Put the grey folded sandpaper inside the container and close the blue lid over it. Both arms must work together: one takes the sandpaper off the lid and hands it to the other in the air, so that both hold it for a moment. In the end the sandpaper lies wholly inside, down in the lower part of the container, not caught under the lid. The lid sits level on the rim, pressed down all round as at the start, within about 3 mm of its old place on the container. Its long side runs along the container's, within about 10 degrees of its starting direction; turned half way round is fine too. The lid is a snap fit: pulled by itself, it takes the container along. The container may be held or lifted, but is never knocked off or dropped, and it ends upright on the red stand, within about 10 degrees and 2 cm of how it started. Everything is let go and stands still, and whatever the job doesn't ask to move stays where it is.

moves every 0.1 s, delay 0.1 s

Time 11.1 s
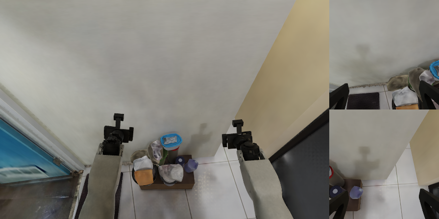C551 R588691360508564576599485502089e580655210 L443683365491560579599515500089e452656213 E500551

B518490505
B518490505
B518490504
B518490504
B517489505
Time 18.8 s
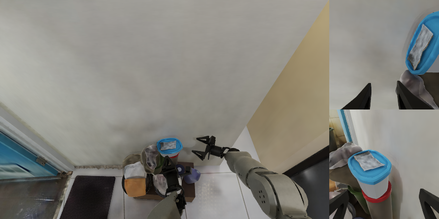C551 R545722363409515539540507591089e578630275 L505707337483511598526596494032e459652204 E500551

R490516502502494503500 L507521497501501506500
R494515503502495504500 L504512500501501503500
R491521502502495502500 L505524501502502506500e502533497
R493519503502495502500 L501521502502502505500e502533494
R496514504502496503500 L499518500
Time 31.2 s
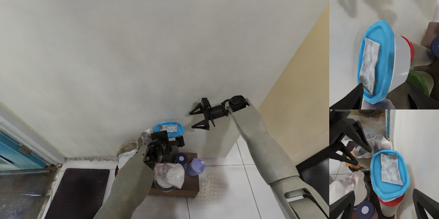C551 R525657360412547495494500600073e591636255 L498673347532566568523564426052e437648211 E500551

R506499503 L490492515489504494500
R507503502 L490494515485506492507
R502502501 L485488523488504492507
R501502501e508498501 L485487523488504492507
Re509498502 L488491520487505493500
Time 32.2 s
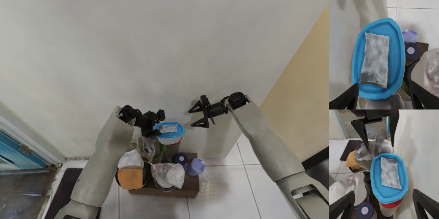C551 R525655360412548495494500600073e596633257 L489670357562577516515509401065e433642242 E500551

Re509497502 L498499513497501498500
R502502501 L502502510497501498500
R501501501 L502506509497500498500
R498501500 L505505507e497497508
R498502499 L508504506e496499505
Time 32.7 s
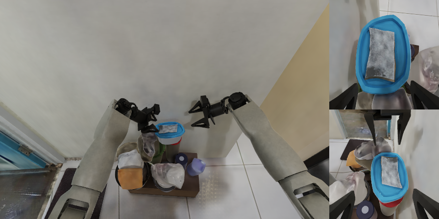C551 R525655360413548495494500600073e598632257 L486671360566575506512498401066e433639250 E500551

R499502500 L506503506
L500503507
Re506498502 L499501507
Re506499501 L499500506
R502502500 L499499506
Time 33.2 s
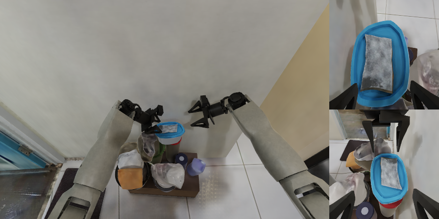C551 R525655360412548495494500600073e599632258 L490672360567574505511497401066e433639251 E500551

R501502500 L499500506
R500502500 L499500506
R499502500 L500499504
R499502499 L500500503
hold
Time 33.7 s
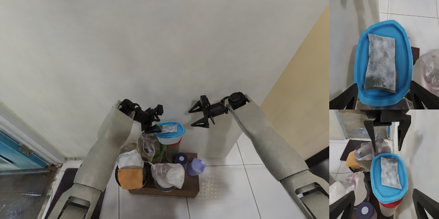C551 R525655360412548495494500600073e599631258 L490672361566575507512499401066e433638251 E500551

hold
R501502500
R500502500
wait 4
L502505500500501500500
L505509501500502500500
L509515502500504500500
L514520502499505499500
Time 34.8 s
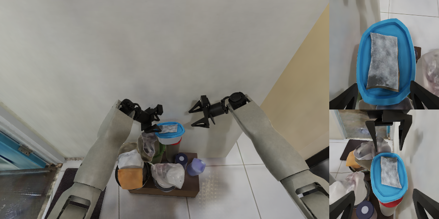C551 R525655360412548495494500600073e600631258 L490674362566575507510500401066e434638252 E500551

L515517501499504499500
L513512501
L509509500
L508507500
L506507499
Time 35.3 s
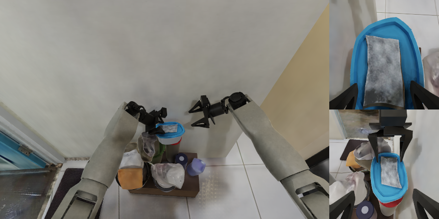C551 R525655360412548495494500600073e600631258 L494679363567575504507499400066e437638254 E500551

L505506499
L503504500
L502503500
L502502500500501500495
R500502500 L502502499500501500495
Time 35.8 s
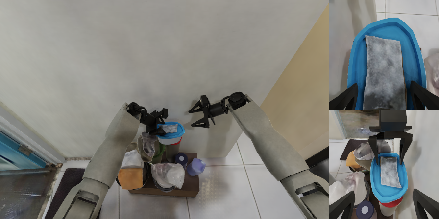C551 R525655360412548495494500600073e600631258 L495681363567575504507499400065e438638254 E500551

L502501499500500500495
L501502499500500500495
L501503499500500500495
L500502500500500500495
L500502500500500500495
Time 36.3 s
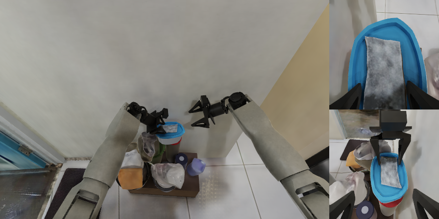C551 R525655360412548495494500600073e600631258 L496681363567575504507499400056e438638254 E500551

L500502500500500500495
L500502499500500500495
L500501500500500500495
L500502500500500500495
L500501500500500500495
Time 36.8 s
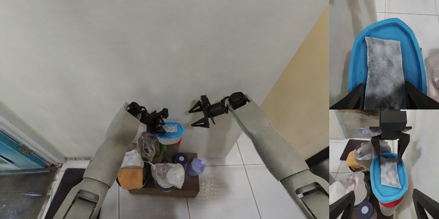C551 R525655360412548495494500600073e600631258 L496681363567575504507499400051e438638254 E500551

L500497500500500500507
R500502500 L500493500
L501483499
L502476497
L507467494e487499501
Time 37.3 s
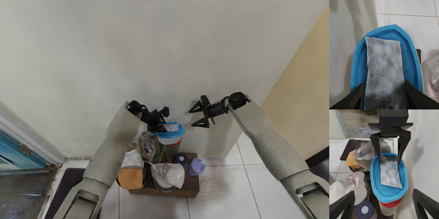C551 R525655360412548495494500600073e600631258 L498675362567574504506499400051e437638254 E500551

L509463491e485498501
L506470491500501500500
L503476495
L501489498
L499497499
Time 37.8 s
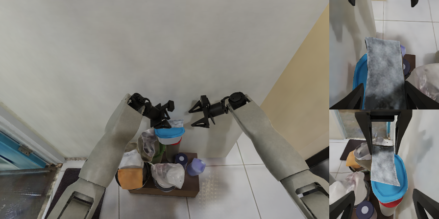C551 R525655360412548495494500600073e600631258 L502662359567574504506500400051e434637254 E500551

L497501500
L497501500
L498501500
L498501500
L498501500
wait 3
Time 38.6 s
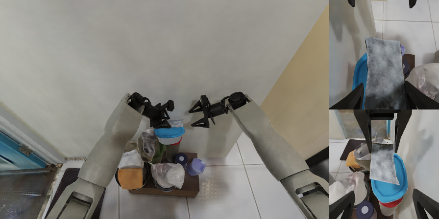C551 R525655360412548495494500600073e599631258 L501662359567574503506499400051e434637254 E500551

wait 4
R494505499500500499500
R487509499
R480512498
R476513498
R477511498
R486507498
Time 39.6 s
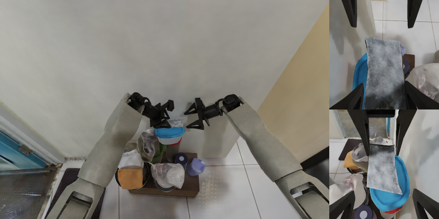C551 R518659360413549495494500600073e596632258 L501662359567574503506499400051e434637254 E500551

R490506499
R491507500
R491508500
R491506499
R490504499
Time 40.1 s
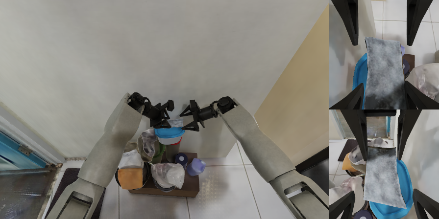C551 R514662360413549495495500600073e593633258 L501662359567574503506499400051e434637254 E500551

R492504499
R493505500
R493505499 L500502500
R495504499
R497502499
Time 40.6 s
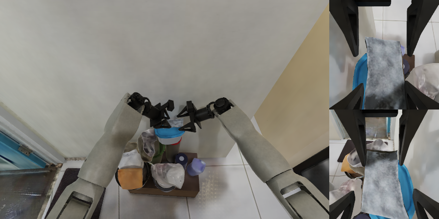C551 R511663359413549495495500600073e591634259 L501662359567574503506499400051e434637254 E500551

R499502500500500499495
R499502500500500499495
R499501500500500500495
R500501500500500500495
R500501500499500500495
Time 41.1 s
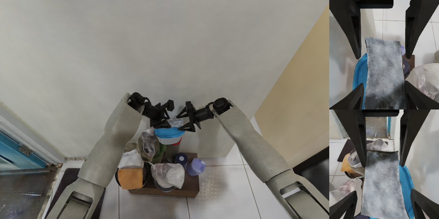C551 R511663359413549495495500600065e591634259 L501662359567574503506499400051e434637254 E500551

R500501500499500500495
R500501501500500500495
R500501500500500500495
R500502500500500500495
R500502500500500500495
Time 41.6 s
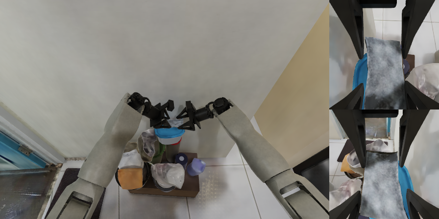C551 R511663359413549495495500600056e591634259 L501662359567574503506499400051e434637254 E500551

R500502500500500500495
R500502500500500500495
R500502499500500500495
R500502500500500500495
R500502500500500500507
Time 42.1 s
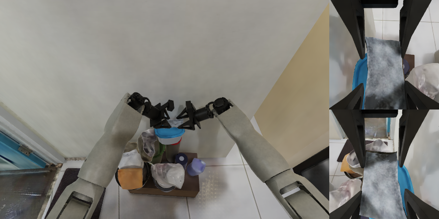C551 R511663360413549495495500600052e591634259 L502662359567574503505499400051e434637254 E500551

hold
hold
hold
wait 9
L500502500500501500520
L500502500500501500520
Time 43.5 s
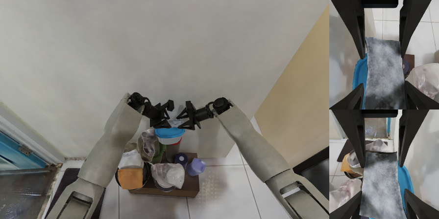C551 R511663360413549495495500600051e591634259 L501662359567574503505499400053e434637254 E500551

L500502500500500500514
hold
L501502498
L500502499
hold
L496496500503499502500
L492491500507497504500
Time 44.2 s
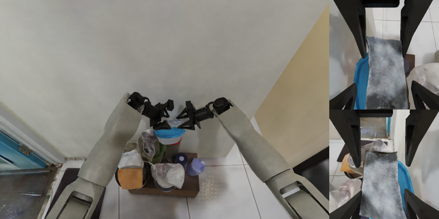C551 R511663360413549495495500600051e591634259 L501661359567574503505500400069e433637254 E500551

L486484498512495507500
L483485495515494508500
L489495489516493509496
L496506485516493509500
L502515479515494509495
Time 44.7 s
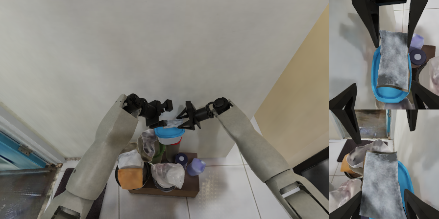C551 R511663360413549495495500600051e591634259 L495654359555578528514525404067e427639246 E500551

R500501500500500499500 L506518476514494509495
R500497500500500493500 L506516477515493508495
R501494500500500487500 L504514479515494508495e493508463
R500487501502500483500 L503515479515494509495e493507464
R502483505503500481500 L503515479515493509495
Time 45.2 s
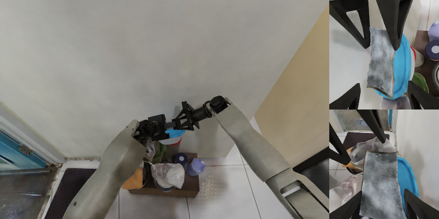C551 R509663358419559494495502600051e592632260 L498659350539574555518553417059e425644228 E500551

R501485506502500481500 L503514480516493509495
R497486507502500482500 L506515478515494508495
R493488507502500483500 L506515478514494508495
R491489507502500483500 L504514479515493508495
R491489508502500483500 L505513480516493508495
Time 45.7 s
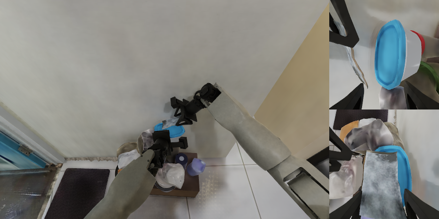C551 R508658360443582496495502600051e594626269 L498664343520559578516577438050e426646212 E500551

R490487508502500484500 L507514479515493508495e524507460
R490488508502500485500 L508519482514493508495e532508462
R491490508502500486500 L510523485514493507495
R495498506502500491500 L510526491513493507495
R498503504501501497500 L508525495512494507500e538505481
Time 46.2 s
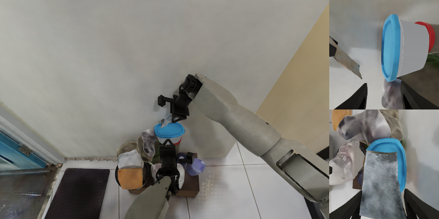C551 R504654362466594498495501600051e591618280 L501670335503535594508593465041e436648197 E500551

R500508502 L506519499509495505500e537505483
R502511500e503499501 L506514501506496503500
R502509500e504498502 L508512501505498502500
R502505499 L505509504505498502500e517503500
R503501502e501500501 L502508503502499502500e505503504
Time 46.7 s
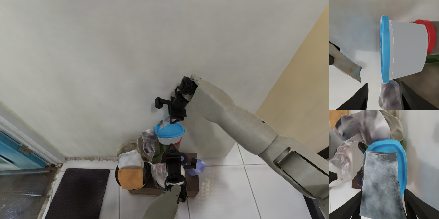C551 R502658362468595498495501600051e590617281 L503677335495521598503598479039e448649192 E500551

R503501502 L501505504503498501500
R503501502 L502501503
R502501502 L501502505
R502501502 L500503506
R502501501 L500502509
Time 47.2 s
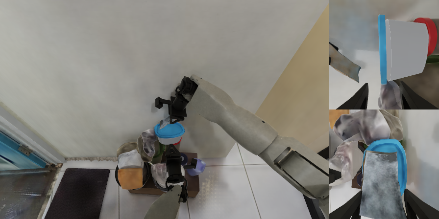C551 R503658362468595498495501600051e590617281 L503679337493517598501599483039e450649193 E500551

R502501501 L500501508
L500501504e508502499
L501500501e508502497
L502501500
L503503498
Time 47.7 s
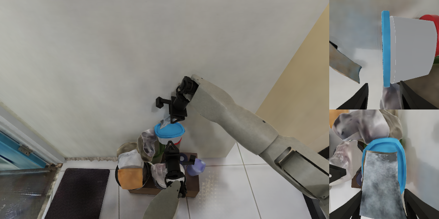C551 R503657362468595498496501600051e591616281 L502678340491516598501599484039e452649195 E500551

L503503498
L502502499
hold
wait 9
L498503505500501501500
L497504511500502501500
